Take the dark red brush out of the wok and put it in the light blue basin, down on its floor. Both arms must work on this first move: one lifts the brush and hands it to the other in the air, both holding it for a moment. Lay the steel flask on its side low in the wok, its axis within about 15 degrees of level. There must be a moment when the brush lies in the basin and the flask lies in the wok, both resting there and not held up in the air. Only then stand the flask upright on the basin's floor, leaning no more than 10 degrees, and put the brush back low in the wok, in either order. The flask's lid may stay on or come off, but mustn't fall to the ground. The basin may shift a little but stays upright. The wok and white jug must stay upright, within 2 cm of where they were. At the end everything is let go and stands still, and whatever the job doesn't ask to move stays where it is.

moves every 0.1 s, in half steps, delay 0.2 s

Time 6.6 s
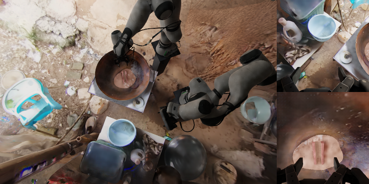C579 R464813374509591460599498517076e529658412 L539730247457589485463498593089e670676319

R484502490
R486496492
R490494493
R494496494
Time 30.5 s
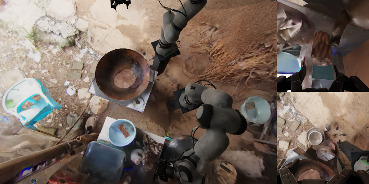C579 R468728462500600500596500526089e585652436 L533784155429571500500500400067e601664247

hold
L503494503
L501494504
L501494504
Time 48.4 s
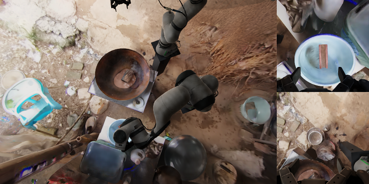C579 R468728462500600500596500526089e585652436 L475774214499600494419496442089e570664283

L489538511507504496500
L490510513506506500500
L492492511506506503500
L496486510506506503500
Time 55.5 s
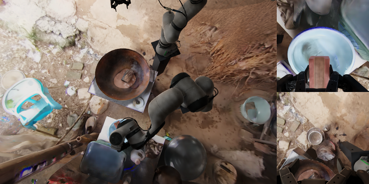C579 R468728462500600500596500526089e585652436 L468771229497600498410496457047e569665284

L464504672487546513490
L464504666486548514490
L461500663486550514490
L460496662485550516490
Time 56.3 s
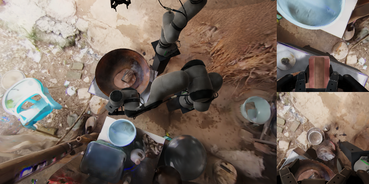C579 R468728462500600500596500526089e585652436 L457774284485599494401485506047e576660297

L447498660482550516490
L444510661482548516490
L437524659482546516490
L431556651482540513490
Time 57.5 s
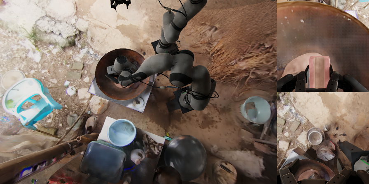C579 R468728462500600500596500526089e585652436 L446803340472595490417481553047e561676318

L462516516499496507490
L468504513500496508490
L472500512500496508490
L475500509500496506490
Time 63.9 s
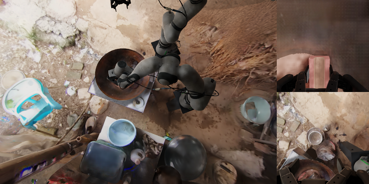C579 R468728462500600500596500526089e585652436 L441829343469594489417479552047e549696325

L500498500500500500519
L499500501500500500519
L499500501500500500519
L500502500500500500513
L507484501
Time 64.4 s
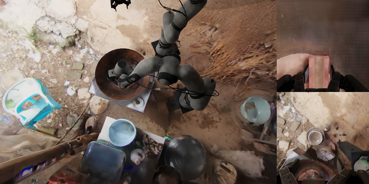C579 R468728462500600500596500526089e585652436 L441828343469594489417478552063e550696325

L513466504
L526430508
L537402511
L565382525489498497500
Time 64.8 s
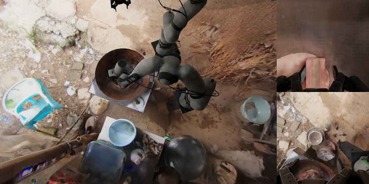C579 R468728462500600500596500526089e585652436 L441825344468594490417478552066e552692325

L591372536477496497500
L618396559458492498500
L637422577443490498500
L637458586434488499500
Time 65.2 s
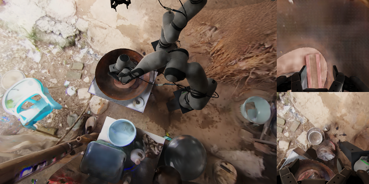C579 R468728462500600500596500526089e585652436 L450808349469593482418483554066e562683330

L624482585429488504500
L591512567436488508500
L554534553444490512500
L516548532456492513500
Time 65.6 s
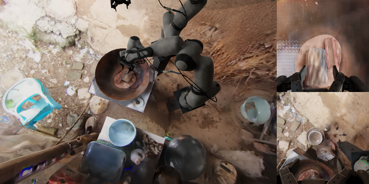C579 R468728462500600500596500526089e585652436 L476802364474584453416504553066e576680342

L492550520468494513500
L473534510479496513500
L466516503486496511500
L466502503490496510500
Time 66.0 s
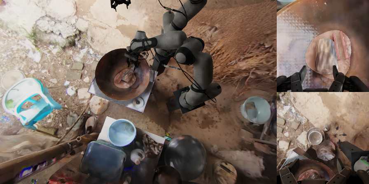C579 R468728462500600500596500526089e585652436 L483810368475575439415512551066e580688351

L469496503493496510500
L473496505493498510500
L475500503494498509500
L477504503496498507500
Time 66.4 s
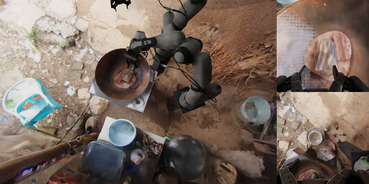C579 R468728462500600500596500526089e585652436 L482809368474574437414512550066e579691353

L483506503497498506500
L490506502
L497504503
L503500503
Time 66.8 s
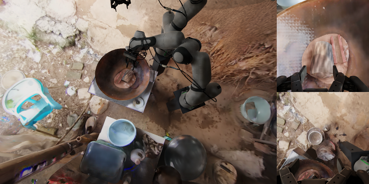C579 R468728462500600500596500526089e585652436 L478810368472571435413510549066e578693354

L506498503
L506498503
L506498500
L504498499
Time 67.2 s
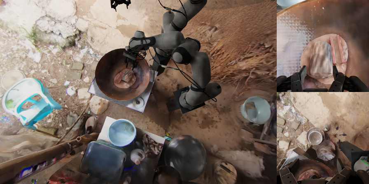C579 R468728462500600500596500526089e585652436 L478810369472571435413510549066e578694354

L504496499
L504496499
L504496499
L504496499
L504496499
L504498499
L504500496
L504500496
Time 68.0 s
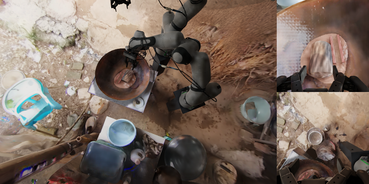C579 R468728462500600500596500526089e585652436 L478810369472571436413510549066e578694354

L503500497
hold
hold
hold
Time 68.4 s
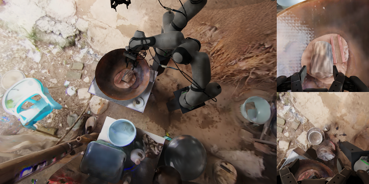C579 R468728462500600500596500526089e585652436 L479810369472571436413510548066e578693354

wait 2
L500500500500502500523
L500500500500500500523
L497504489503498506520
L493510479504496513510
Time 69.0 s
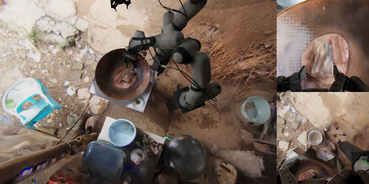C579 R468728462500600500596500526089e585652436 L479810369472571435413510549079e578693354

L487518465507494521500
L482524455510494527500
L484536459510496524500
L488546466509496520500
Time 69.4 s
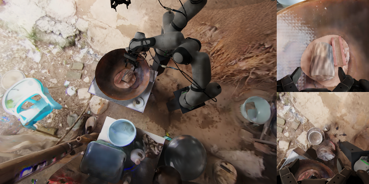C579 R468728462500600500596500526089e585652436 L477813364469571437411502546089e578692353

L491552483504498513500
L489558494502500510500
L482560502500502508500
L479562505500502508500
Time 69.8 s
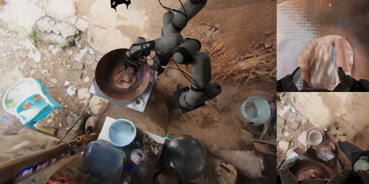C579 R468728462500600500596500526089e585652436 L478819360467571438410497544089e578693354

L477558509499502507500
L475550512499502507500
L479548510
L482550507
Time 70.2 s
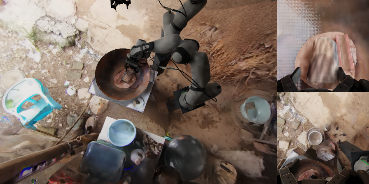C579 R468728462500600500596500526089e585652436 L478825360466570438411496545089e577697355

L485542507
L485534507
L483524509
L482518510
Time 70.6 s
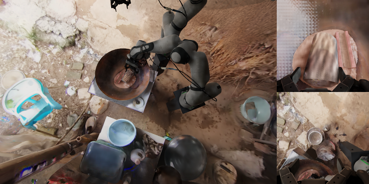C579 R468728462500600500596500526089e585652436 L478828360465570438411496545089e577699356

L482516510
L482516510
L483514509
L487512504
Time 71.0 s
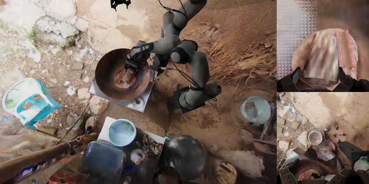C579 R468728462500600500596500526089e585652436 L477829361464570438411495545089e576701357

L489506500
L493500499
L496496499
L500496500
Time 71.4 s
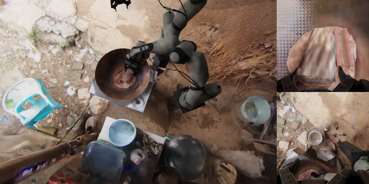C579 R468728462500600500596500526089e585652436 L475831361464570438411494545089e576703357

L503496500
L504496499
L504496499
L504496499
L504496499
L504496499
L504496499
L504496499
L504496499
L504496499
L504496499
L504496499
L504496499
L504498499
hold
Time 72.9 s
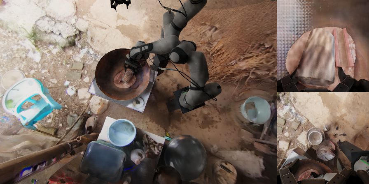C579 R468728462500600500596500526089e585652436 L475830361464570438411494545089e576703358

hold
hold
hold
hold
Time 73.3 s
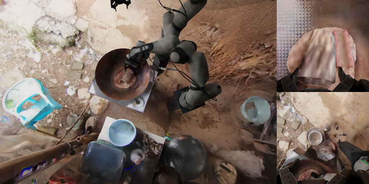C579 R468728462500600500596500526089e585652436 L476830361464570438411494545089e576703357

L499502501500500500460
L497502503500500500460
L497502503500500500460
L497502500500500500460
L497480497500502497460
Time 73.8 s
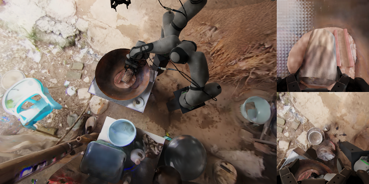C579 R468728462500600500596500526089e585652436 L476830361464570438411494545078e576703357

L496458493499502496460
L497418486497504492490
L497380477497506489490
L500340466496506484490
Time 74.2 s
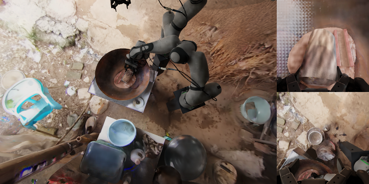C579 R468728462500600500596500526089e585652436 L475828361464570439412496547078e577699356

L505312458494508480490
L511300449493510476490
L513298443491510475490
L513308423491516466490
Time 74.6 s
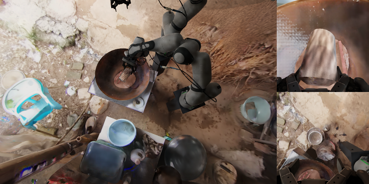C579 R468728462500600500596500526089e585652436 L473806358467572439414504551078e579687349

L512320405490520459490
L507346378488528449490
L504366359488532444490
L502400346489536439490
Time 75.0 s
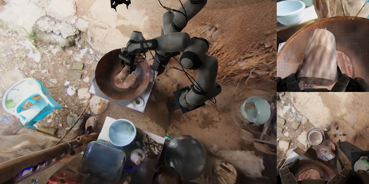C579 R468728462500600500596500526089e585652436 L474780347476575439422522558078e582672336

L502422343492536436490
L504444344494538435490
L504456350496538435490
L505464357499538435490
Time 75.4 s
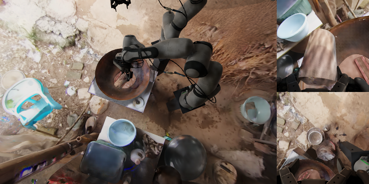C579 R468728462500600500596500526089e585652436 L473768323489578439445547569078e581664324

L505464360501538434490
L504464361503538433490
L498460361506538433490
L493458361508538435490
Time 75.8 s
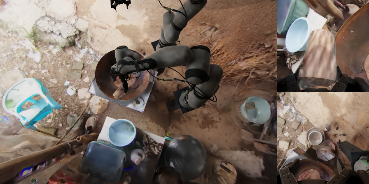C579 R468728462500600500596500526089e585652436 L474765300504579439479560577078e578662316

L490456362510538435490
L487458362512538436490
L484462362513536435490
L481466362513536435490
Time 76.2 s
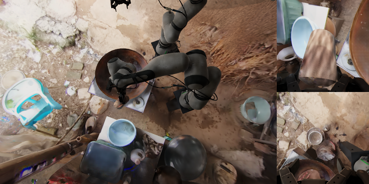C579 R468728462500600500596500526089e585652436 L475761277517579442515556581078e574663309

L480470360515536433490
L476472359518536433490
L476474356518536433490
L474486349519532438490
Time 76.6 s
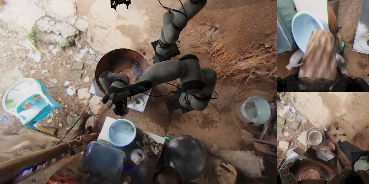C579 R468728462500600500596500526089e585652436 L475756254531577444547539579078e567667304

L474498343519528443490
L474516357514520457490
L476530373508512469490
L479534410504506479490
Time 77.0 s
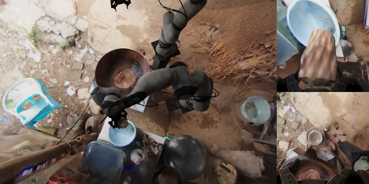C579 R468728462500600500596500526089e585652436 L473756228543572445568514572078e556675296

L479530438501502487490
L478516468500500494490
L480504486
L482498496
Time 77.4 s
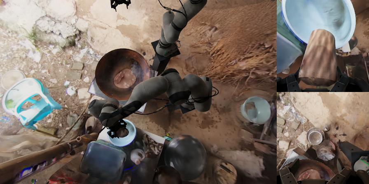C579 R468728462500600500596500526089e585652436 L473761218546570445570509571078e551681292

L484494499
L487496499
L489496497
L494498497
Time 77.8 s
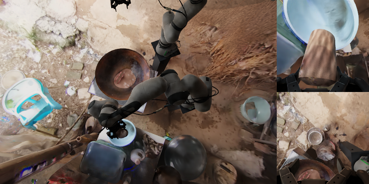C579 R468728462500600500596500526089e585652436 L471761218546570445571509570078e550683292

hold
hold
hold
hold
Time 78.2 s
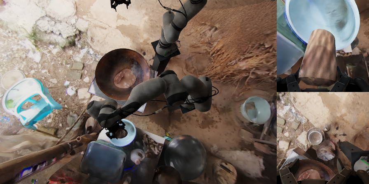C579 R468728462500600500596500526089e585652436 L471761217546570445570509571078e549684291

hold
hold
hold
hold
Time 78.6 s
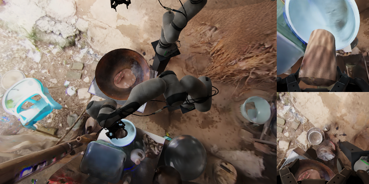C579 R468728462500600500596500526089e585652436 L471761218547570446570508571078e548685291

L501514501501498499490
L501530501
L499552501503496497490
L497568500503494497490
L494584497
L491594497
L490602496
